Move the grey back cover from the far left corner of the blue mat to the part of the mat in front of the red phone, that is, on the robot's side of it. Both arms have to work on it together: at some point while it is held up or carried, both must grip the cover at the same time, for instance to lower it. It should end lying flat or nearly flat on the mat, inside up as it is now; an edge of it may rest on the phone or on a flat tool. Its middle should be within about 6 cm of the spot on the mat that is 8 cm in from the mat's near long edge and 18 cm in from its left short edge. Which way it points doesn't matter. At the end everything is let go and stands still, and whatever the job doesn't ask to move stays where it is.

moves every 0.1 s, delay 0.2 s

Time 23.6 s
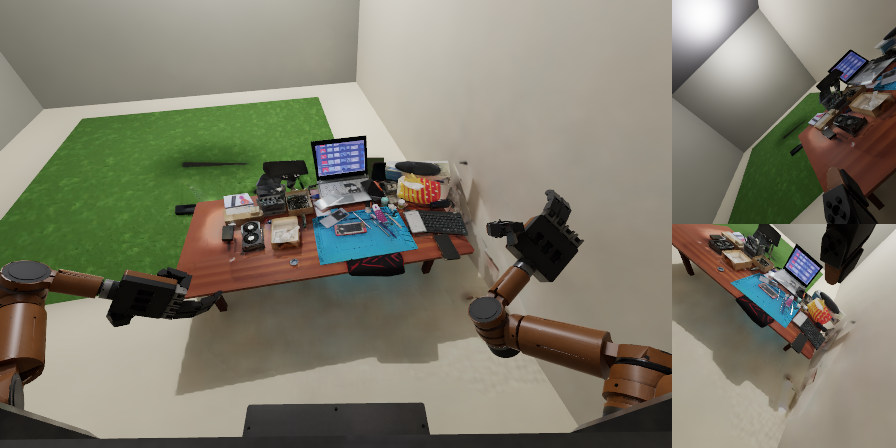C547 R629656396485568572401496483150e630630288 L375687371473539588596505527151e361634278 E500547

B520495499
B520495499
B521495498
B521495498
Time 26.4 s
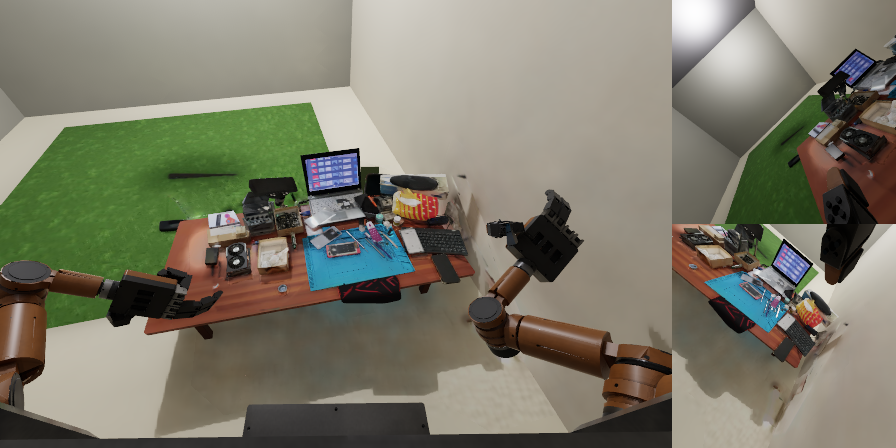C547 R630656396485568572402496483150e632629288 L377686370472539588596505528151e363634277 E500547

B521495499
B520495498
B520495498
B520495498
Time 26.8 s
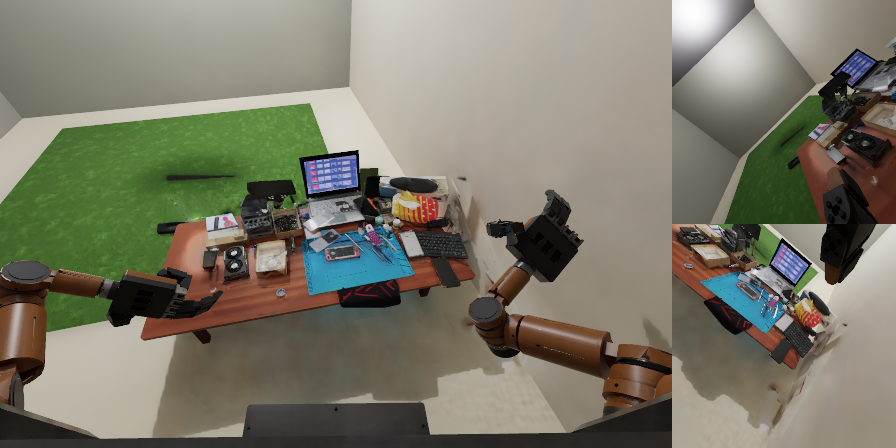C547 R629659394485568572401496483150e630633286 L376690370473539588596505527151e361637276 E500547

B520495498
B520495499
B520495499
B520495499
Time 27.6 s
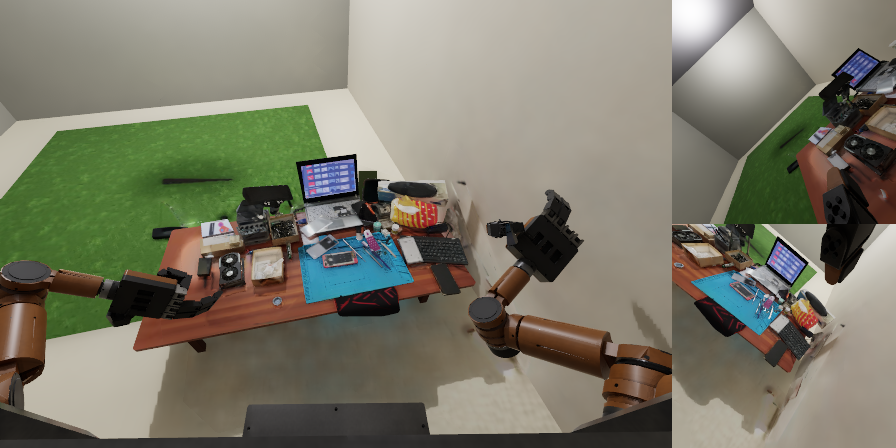C547 R631655393486568572401496484150e631629284 L377686370474539588596505526151e362633277 E500547

B521495499
B520495499
B520495499
B520495499
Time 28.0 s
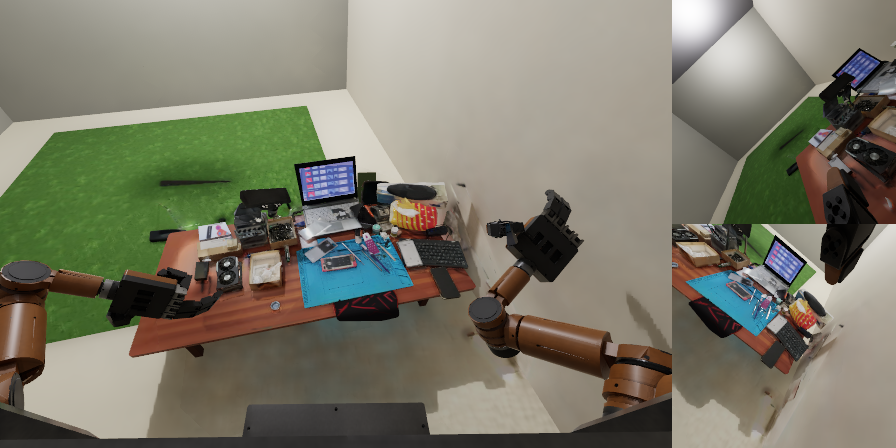C548 R629661392485568572402496483150e631635283 L376692366472539588596505528151e362639273 E500547

B520495498
B520495498
B520495498
B520495498
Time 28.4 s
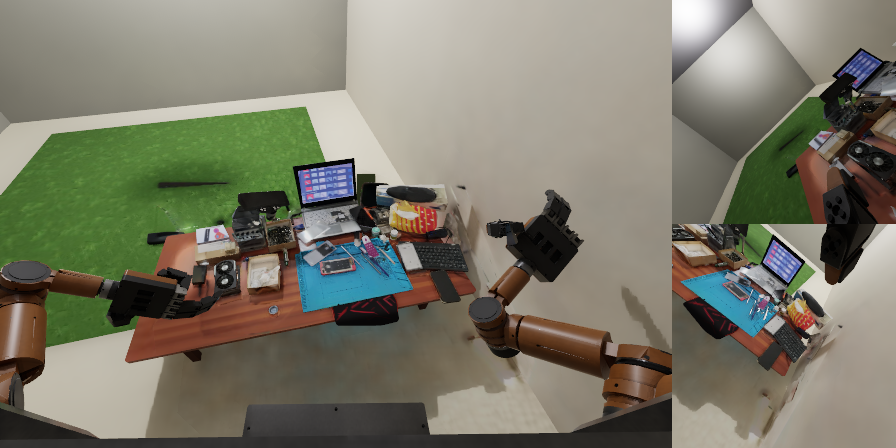C547 R628657396485568572401496483150e629630287 L375687371473539588596505527151e360635278 E500547

B520495499
B521495499
B521495499
B521495498
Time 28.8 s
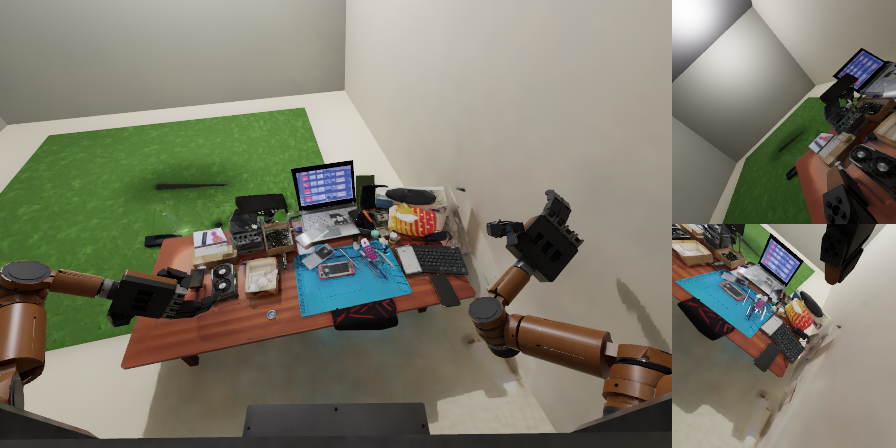C547 R631659390486568572401496484150e630633281 L377690368474539588596505526151e361637275 E500547

B520495498
B520495498
B520495499
B520495499
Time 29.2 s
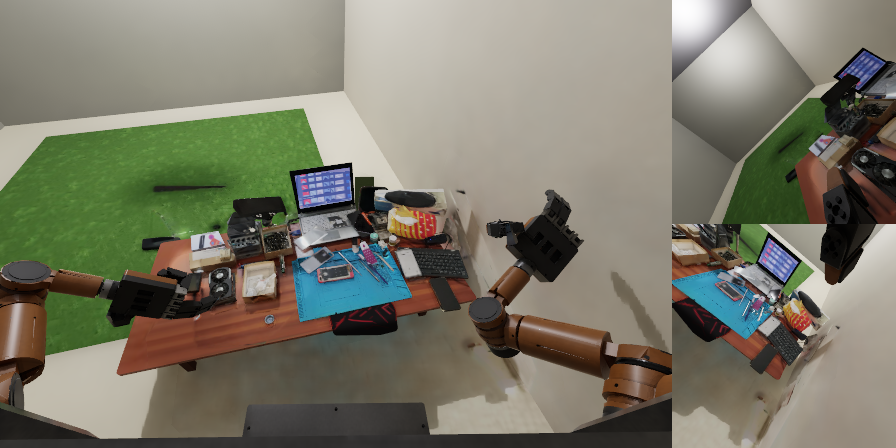C546 R628656396485568572402496483150e630629287 L375686370473539588596505528151e360634277 E500547

B520495498
B520495498
B520495498
B520495499
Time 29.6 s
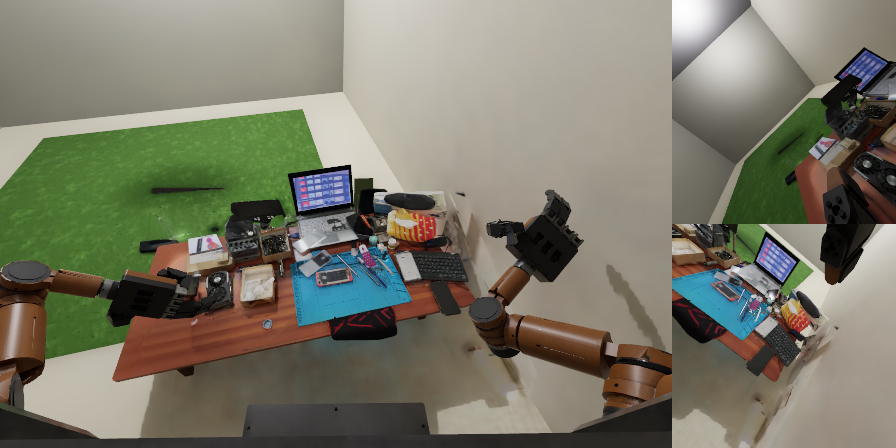C547 R628658396484568572402496482150e630631287 L375688367471539587596505529151e361636273 E500547

B521495499
B521495498
B521495498
B520495498
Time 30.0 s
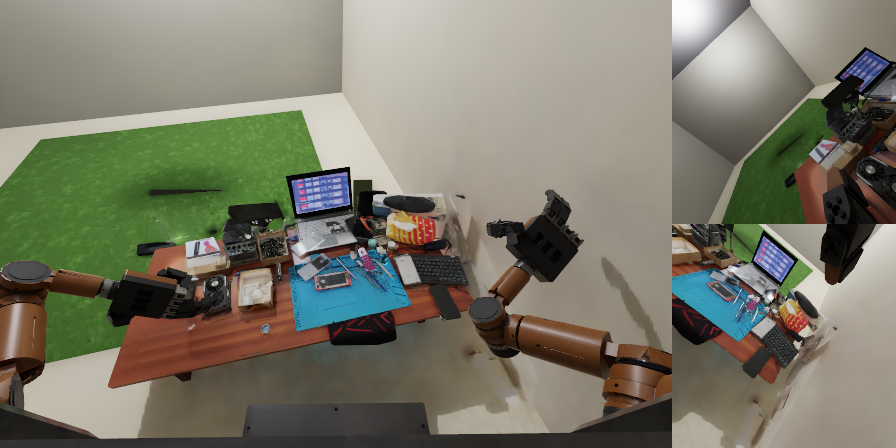C546 R630656399484568572402496482150e633630290 L377687370472539587596505529151e364634277 E500547

B520495499
B520495499
B520495499
B520495498
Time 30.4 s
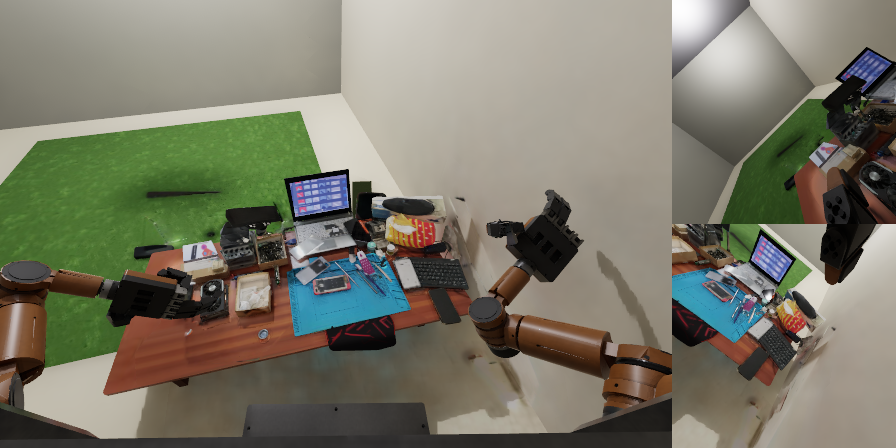C547 R627657392485568572402496483150e628630283 L373687366473539588596505528151e359635273 E500547

B516496499
B511497499
B506498499
hold
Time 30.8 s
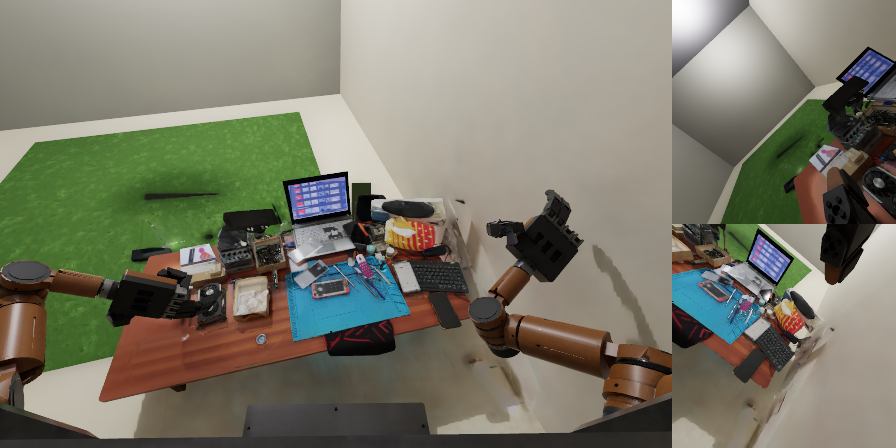C547 R626658395484568572402496482150e628631286 L373689368472539588596505528151e359636274 E500547

hold
hold
hold
R495502499499499499460 L505501502501504503493
R490505497499497498460 L511501503501508506493
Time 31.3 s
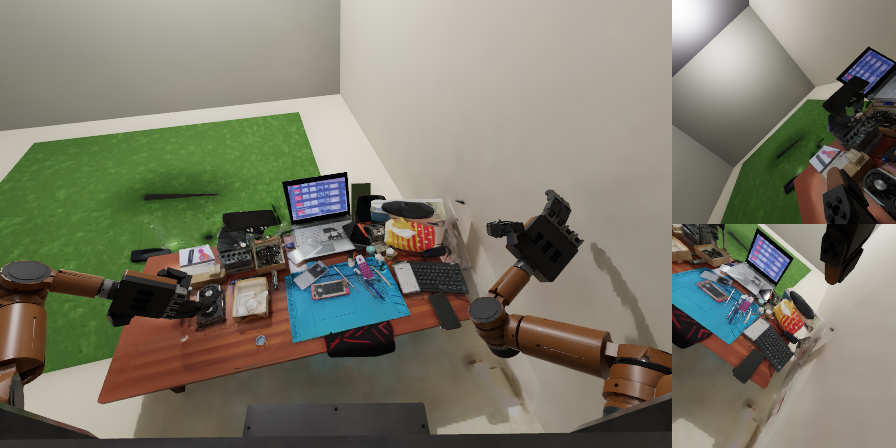C547 R626658395484568572402496482150e628631286 L373689367472539588596505528151e359636275 E500547

R493504498500498499484 L507500502500505503500
R493504498499498499485 L507501503501506504494
R490505497499497498500 L511502504502510508493
R491505497499498498500 L510501504501510507500
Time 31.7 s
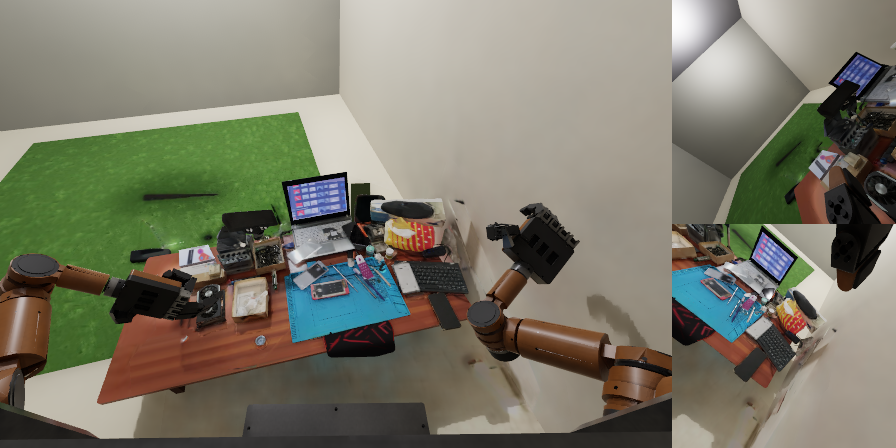C547 R623660394483569570402498479094e627632285 L377689369479536591598512518138e358635277 E500547

R490506498499498498500 L510500504501509506494
R488506497499497498500 L511501504501509506494
R488506497499496497500 L511501504501509506500
R492505498499497498500 L508500503501506505500
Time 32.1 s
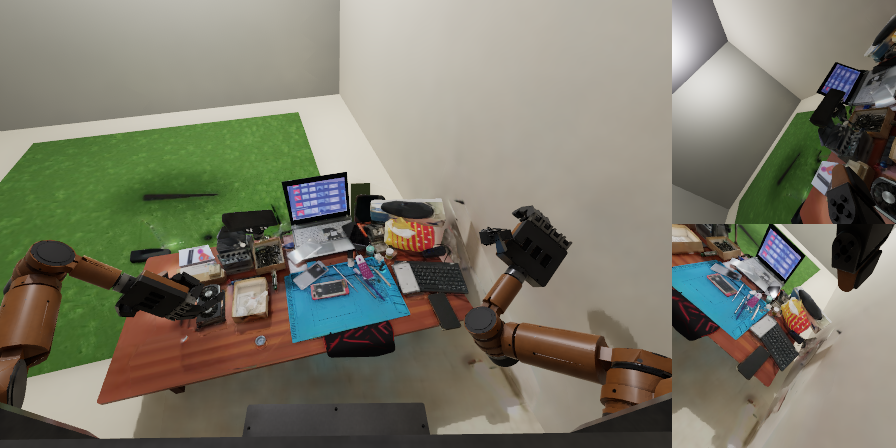C547 R618662392483571569403501475095e626632285 L381690370489533594597522504131e357634281 E500547

R492505498499498499500 L508501503501506504494
R490506497499497498500 L510501504501508505494
R489506497499497497500e499498503 L511501505501508506500
R490506497499498498500e498498504 L510501504501507505500
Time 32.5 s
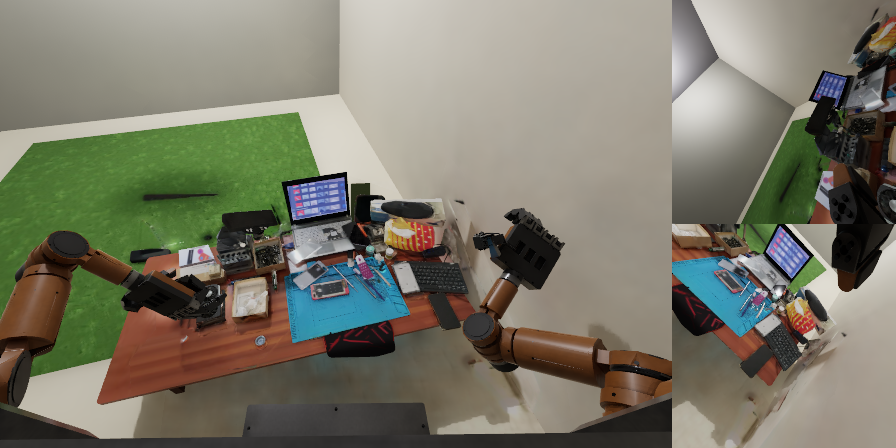C547 R614665391482572567405503471095e625632284 L385691372497531595595530493125e356632285 E500547

R489505498499497498500 L510500504501507505494
R489506498499497498500 L511501505501508506494
R488507498499497498500 L511501505501508505500
R489506498499497498500 L510500504501507505500
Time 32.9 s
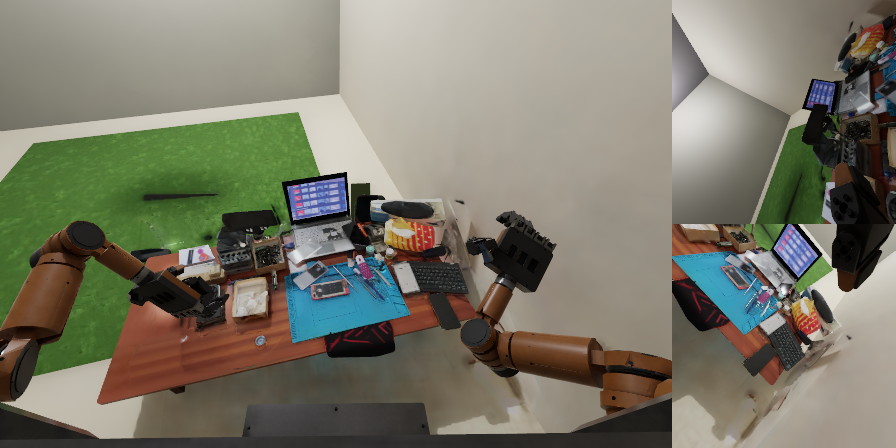C547 R609668390482574565406506467095e623631285 L390691374505530595591538483119e357631289 E500547

R490506497499497498500 L510501504501507505493
R489507497499497498500 L511501505501508505493
R489507498498497497500 L511501505501508506500
R490506498499497498500 L510501504501507505500
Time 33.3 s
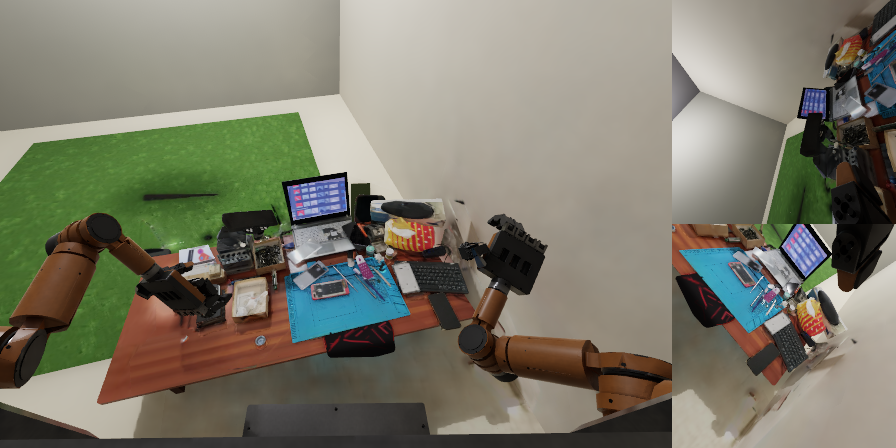C547 R604671389481576562408509462095e621631284 L395692376515530594584547471112e358629295 E500547

R490506498499497498500 L510501504501507505494
R489507498498497497500 L511501505501508506494
R489507498499497498500 L511500506501508505500
R490506498499497498500 L510500505501507505500
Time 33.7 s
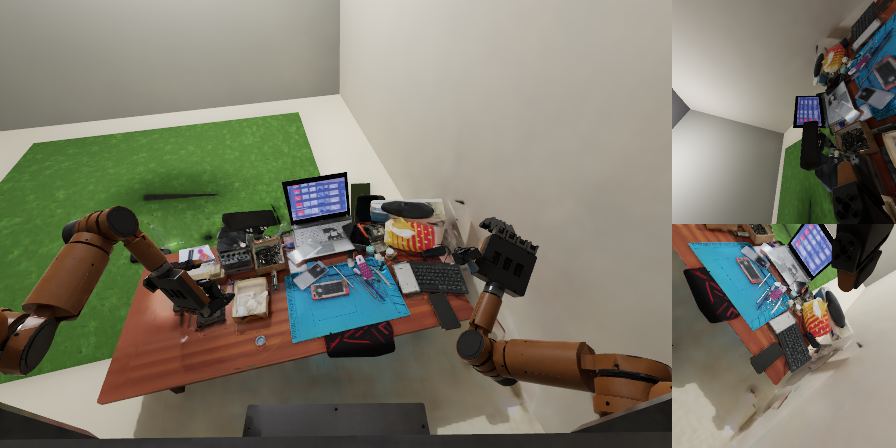C547 R600674388481578560410511458095e619631284 L399693377523530593577553464106e360627299 E500547

R490506498499497498500 L510501504502507505494
R489507498499497498500 L511501505502508505494
R489507498499497498500 L511502505501508506500
R490506498499497498500 L510501505501507505500
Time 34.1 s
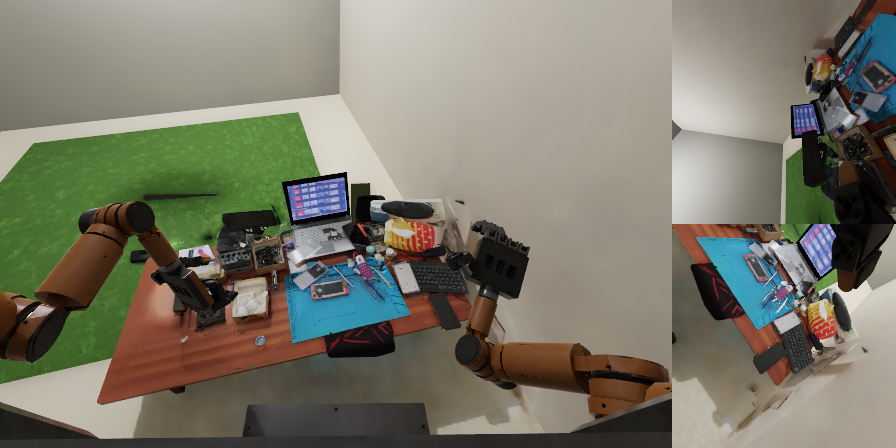C547 R596677387481579558413513453095e616631284 L404693379531531590567560456100e363624304 E500547

R490507498499497498500 L510500505501507505494
R489507498499497498500 L510501505501508506494
R489507498499497497500 L511501505501508505500
R490507498499497498500 L510501505501507505500
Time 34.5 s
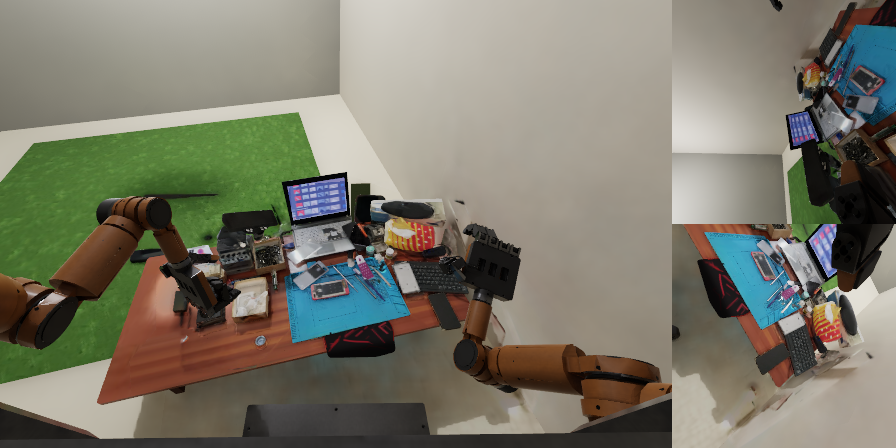C547 R591680386481581556415515449095e612631284 L408694382539533586556566450094e367621309 E500547

R490507498499497498500 L510501505501507505493
R489507498499497498500 L511502505501508505493
R489507498499497498500 L511502505501508506500
R490506499499497498500 L510501505501507505500
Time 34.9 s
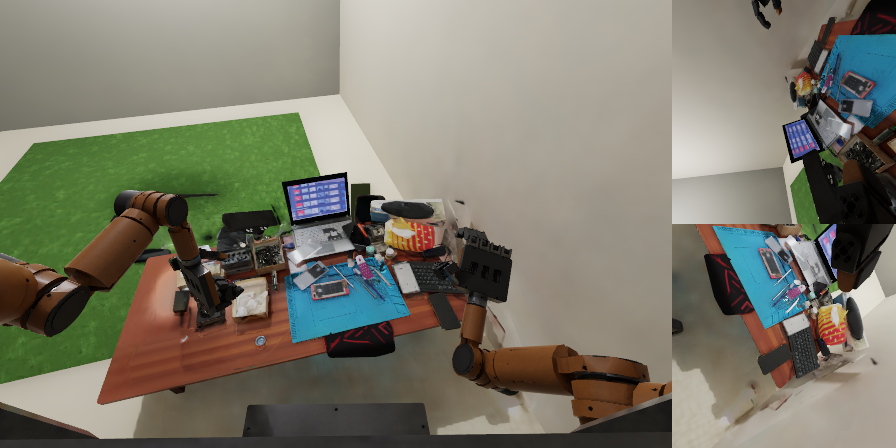C547 R587683385481582554418517445095e607629284 L412695384546535581544571445087e373618313 E500547

R490507499499497498500 L511501505501507505500
R490508498499497498500e488501497 L511502505501508505500
R489508498499498497500e496503497 L511501506501508505500
R488508498499497497500 L509503505501507505500
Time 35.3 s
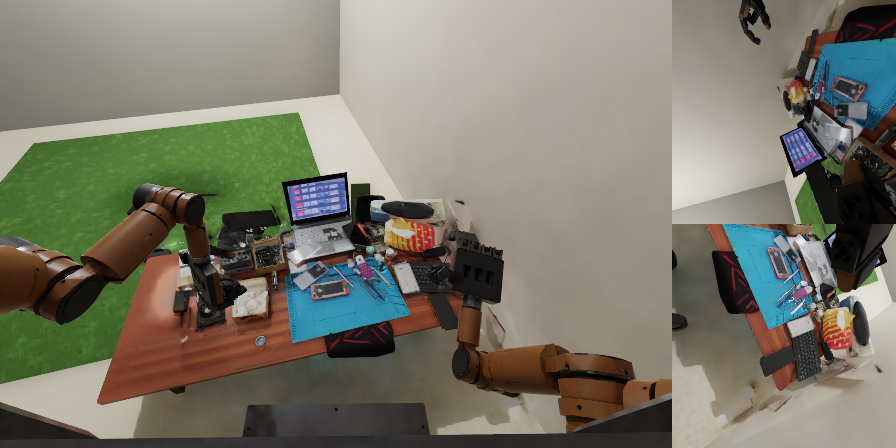C547 R583686385481583552421518441095e602629284 L417696386553538576531574441087e379614317 E500547

R491508499499497498500 L510503505501507505500
R490509499499497498500 L511504505501508506500
R490510499499497498500 L511504506501508506500
R491508499499497498500 L510503505501507505500
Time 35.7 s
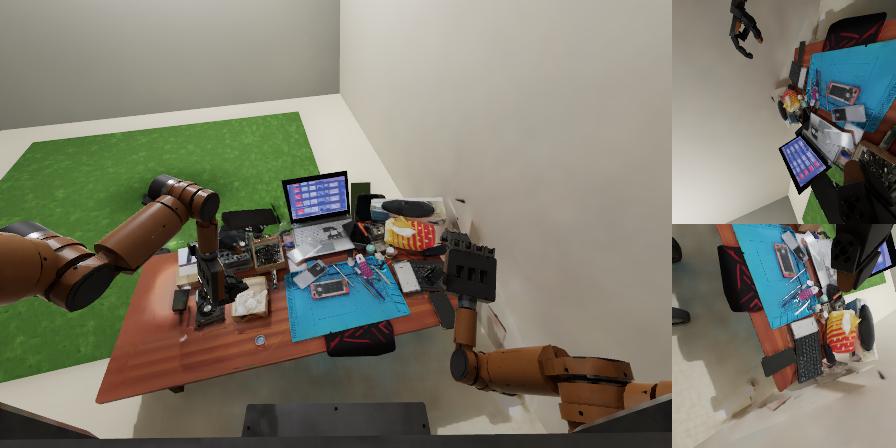C547 R578690382482585550425521437095e602631281 L422698386558542570517577439087e386612319 E500547

R491509499499497498500 L510503505501507504500
R490509499499497498500 L510504505501508505500
R490510498499497498500 L511505506501508506500e524486506
R491508499499498498500 L511503505501507505500
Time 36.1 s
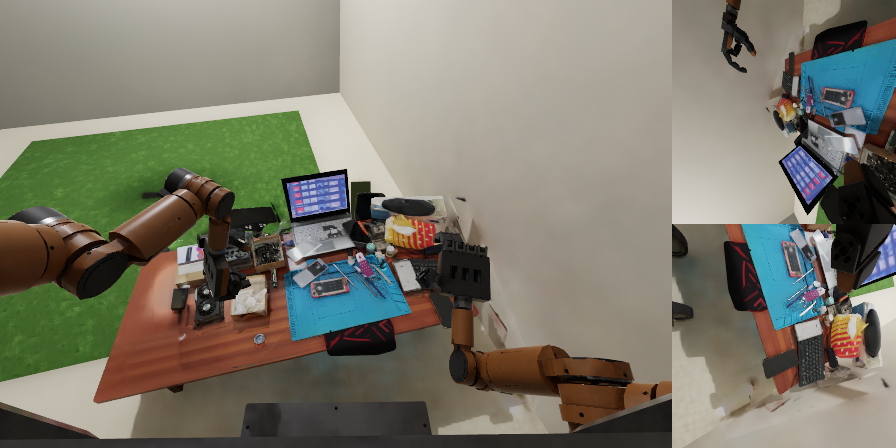C547 R576686381482587547429522433095e604626281 L428692388562546563503579439087e396601322 E500547

R491510499499498498500 L510504505501507505500
R490509499500497498500 L510504505501507505500
R490511499499496498500 L511505505501508505500
R491508499499497498500e534528500 L512503503500507505500e518505500
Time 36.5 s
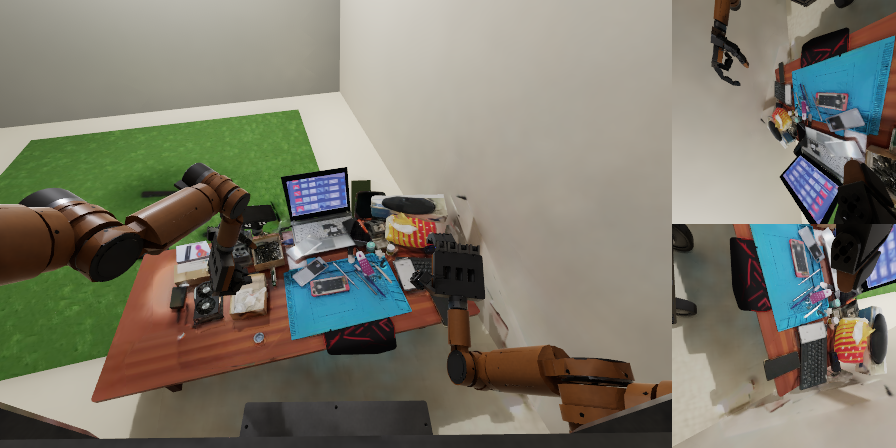C547 R570690383484588545432523431095e603631284 L429694395565551556489580441087e403596328 E500547

R493510499499497499500e534533500 L511506504501507504500
R495511501499498499500 L511507505501508505500
R491512499499497498500 L510507506501508506500
R491511499499497499500 L510508504501506505500
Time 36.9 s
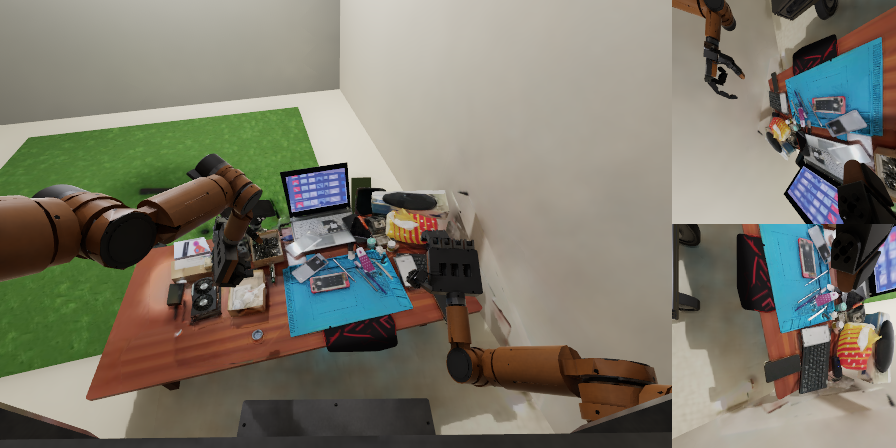C547 R568685382485589543437524426095e616633283 L435687394567556549475579444087e414589325 E500547

R492511500499497498500 L510509504500506505500
R491511500499497498500 L510508505500507505500
R491511499499497499500e513524508 L510509505500507506500
R492510499499497499500e513524509 L510508505500507506500
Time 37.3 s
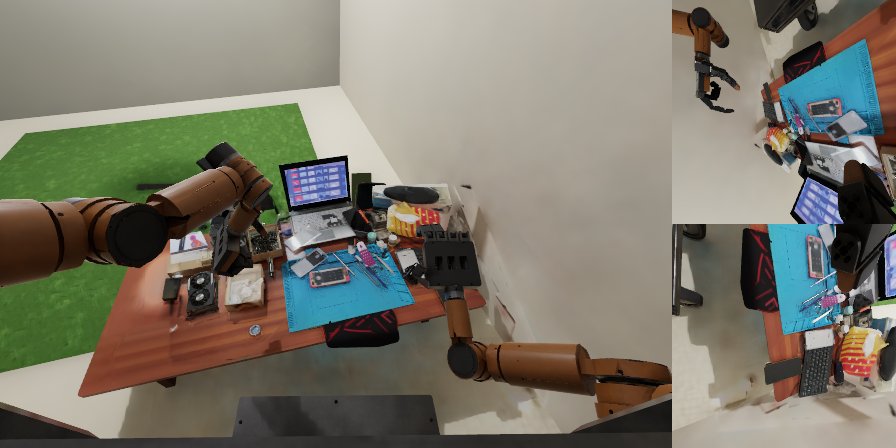C547 R562679385486590541441525424095e620633287 L438680400568560542463578449087e419586327 E500547

R490511499499497498500 L509508504502507504500
R495508500 L506507504500503504500
R495507500500498499500 L506506504499503505500
R492511500499497498500 L508508505501507504500
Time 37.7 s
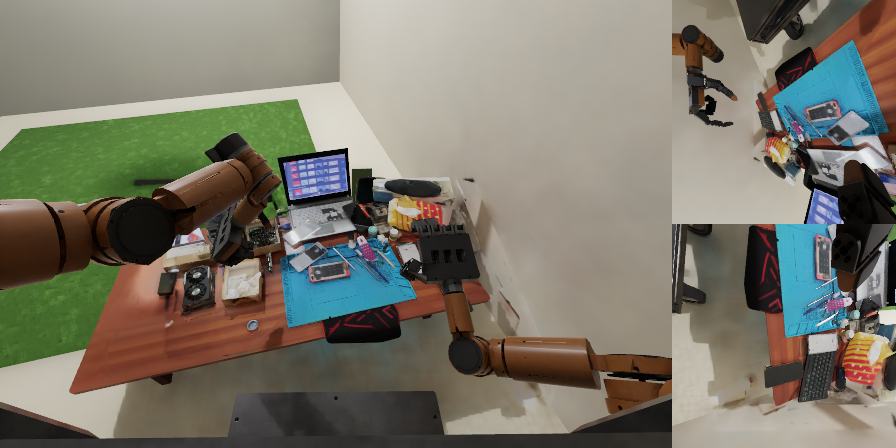C547 R561671382486591539444525421095e628631286 L443671398568564537453576454088e426580322 E500547

R495507500 L506507504499503504500
R496506500500499500500 L505506504499502505500
R493510500500498499500 L507508505502507505500
R495508500e508525507 L506506504500503504500
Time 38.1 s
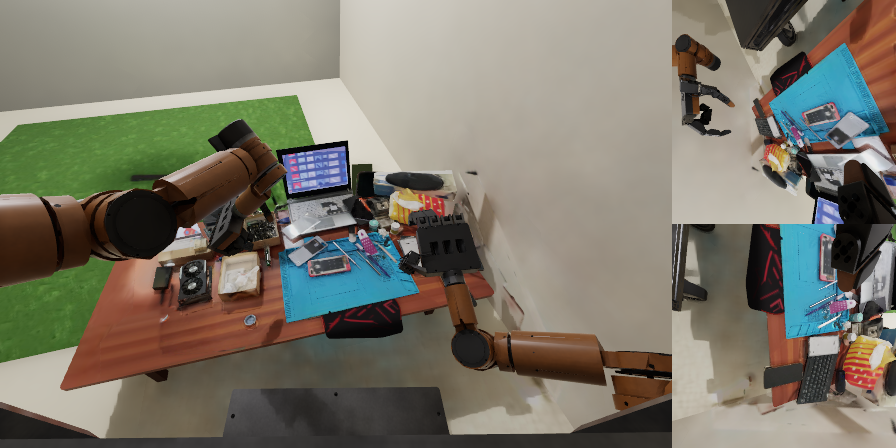C547 R560667380488592538447526419095e633635285 L448667400567568530444573461088e431581321 E500547

R495508500499498499500e508525507 L505507504499503505500
R491511500499496498500 L506509505501508505500
R495507500 L506507504500503504500
R497506500499499499500 L505506504500502504500
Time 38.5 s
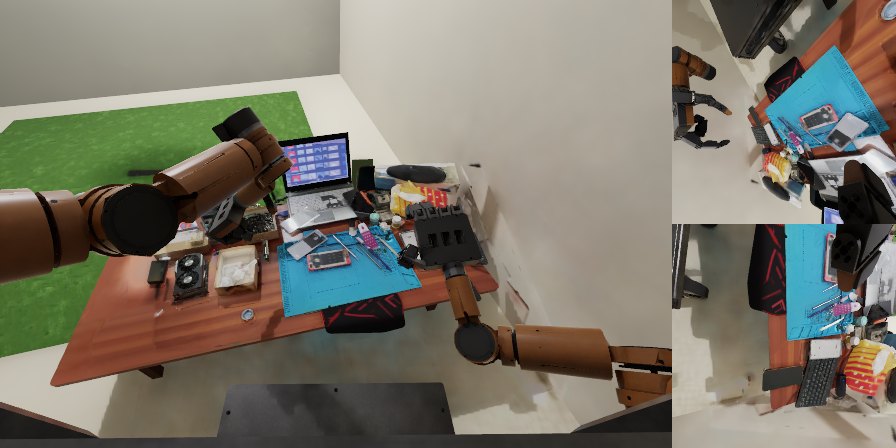C546 R553658387488593536451526417095e631630294 L446656408565571525437570466088e429573327 E500547

R493510500499498499500 L506508504501507504500
R495507500 L505506504500503504500
R495506500499498498500e503532504 L504506503499503505500e504522498
R491511500499497498500e502536505 L506510505501507506500e505527497
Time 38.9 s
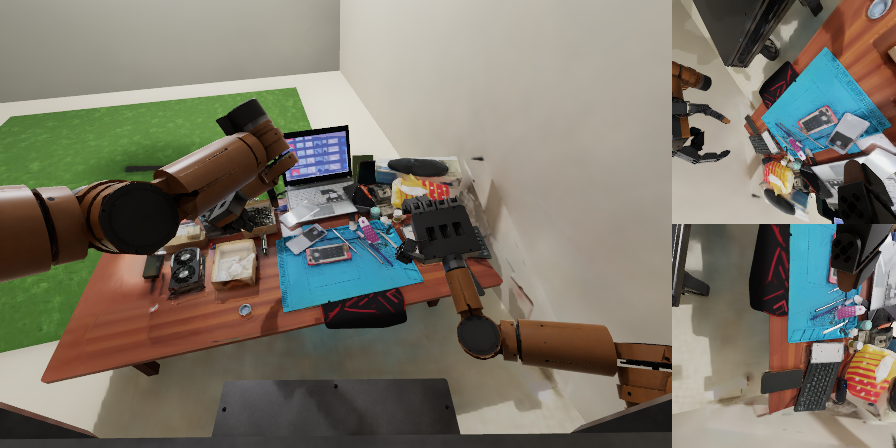C547 R552652379489593535452526416095e632631287 L449651402564574522432567472088e431573319 E500547

R495507500e501536506 L505507505500503505500e505523498
R496506500499499500500e502536507 L505506503499501504500e504522499
R493510501499498499500e500535508 L507509505500505506500e505525497
R491511501499497498500e499535508 L507512505502509506500e505528496
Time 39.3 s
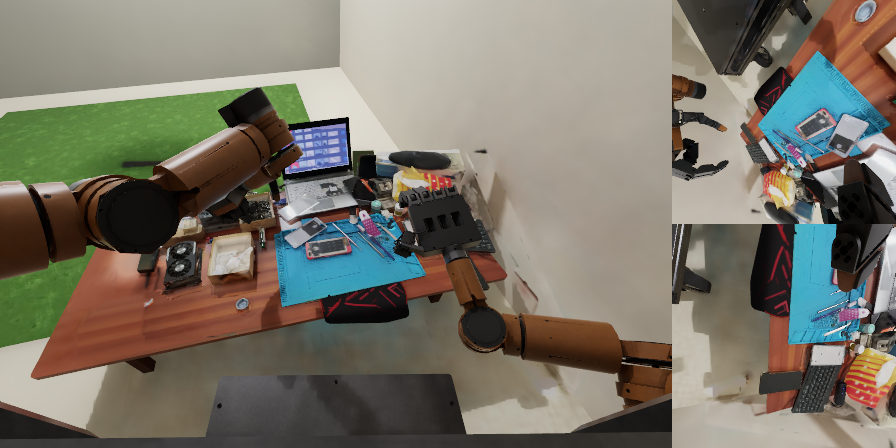C547 R548646379491594533456526414095e631632288 L448645403561577518426564478088e430571317 E500547

R495507500e499535507 L504508504500503505500e504524498
R495507500500498500500e499535508 L504509504499503505500
R494509500500498499500e497535509 L506508505500504505500e504524498
R494510500499498498500e495535509 L506511504500505506500e504528497
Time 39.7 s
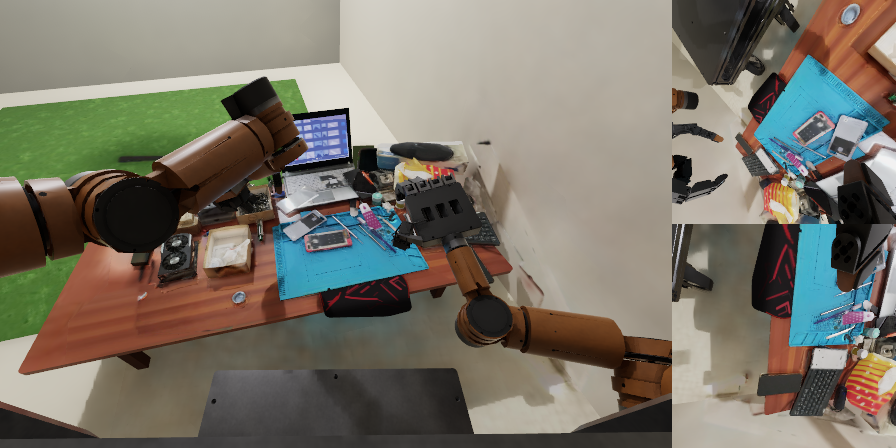C547 R548638379491594532460526412095e634630290 L454637403557581513420558486088e436567315 E500547

R491511500499497499500e495535510 L506513506500507508500e504529496
R491511501499497499500e494534511 L507513506501507508500e504529496
R494508501e493534511 L505510504500504506500e504525497
R494508500499498499500e493534511 L504511504500505505500e503526498
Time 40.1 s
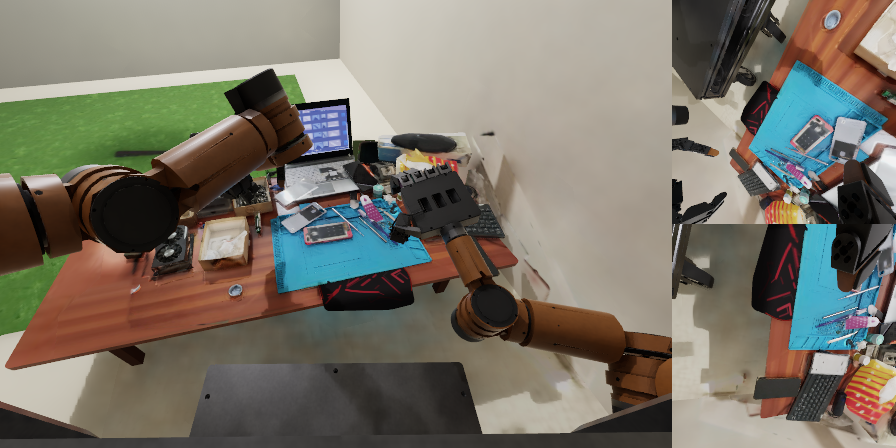C547 R544630385493595530465526410095e632628298 L455629410550586508414550496088e436564319 E500547

R492510500499497498500e493533512 L506513505501507507500e503531497
R492510501499497499500e495523511 L506514505501508507500e502525497
R495508500e498514508 L504510503501505505500e502517498
R495508500500498499500 L503510503501505505500
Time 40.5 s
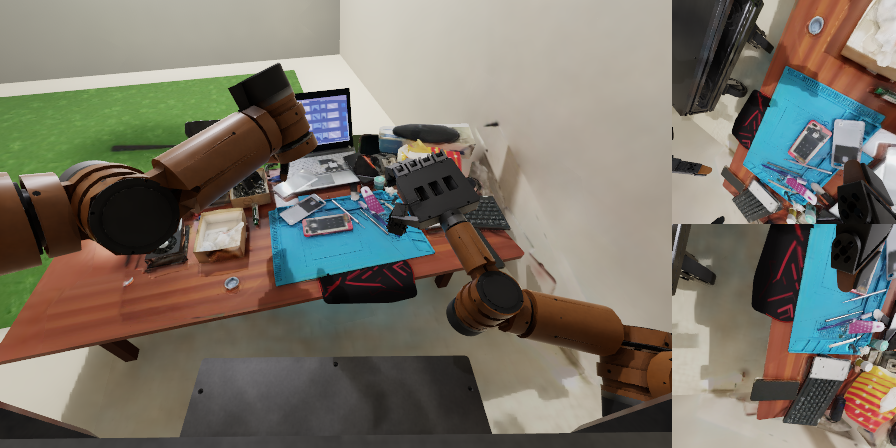C547 R539627380494596528468525409095e626628295 L454627408543590503410542508087e434565314 E500547

R493508501499497498500 L503513503501508506500
R493508501499498498500 L503514503501509507500
R496506500 L502509502500507505500
R496506500499498499500 L502509502501506504500e495546492
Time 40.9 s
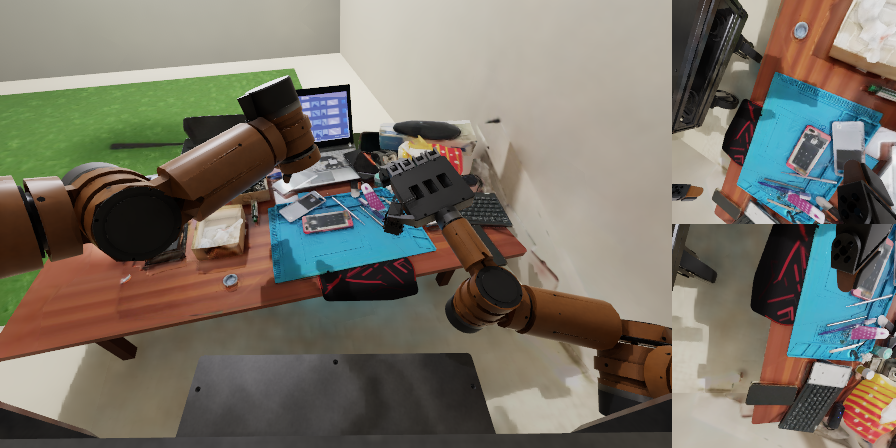C547 R538626383496596527472525407095e629626299 L458628412535594501408534518088e436568315 E500547

R494507501499497498500 L502511503502509505500e492560490
R494508501 L503520501501509506500
R497503500500499499500e500500504 L501509501500506505500
R496505500499498498500e500503505 L501507502501506504500e490524501
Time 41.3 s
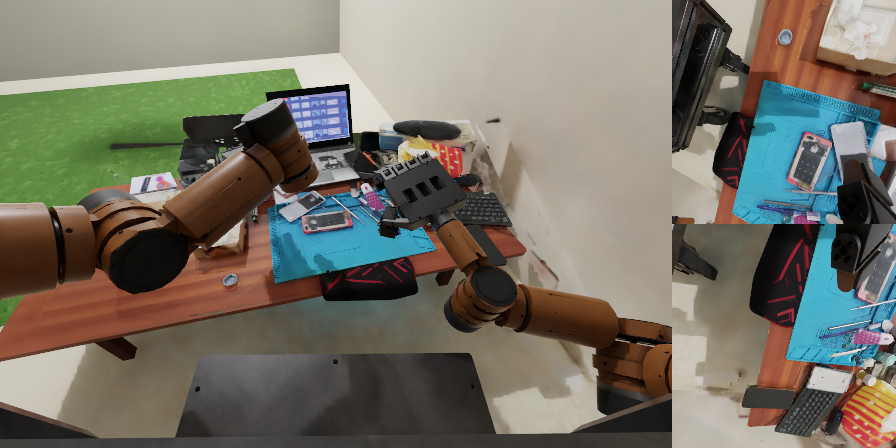C547 R534627380497596526474525407095e626624296 L457632410527596498408526530087e431580310 E500547

R495508501 L502515502502508505500
R495506501500498499500 L501514503501509507500
R496505500 L501511502500506504500
R497505501499499499500 L500509501501506504500e487511506
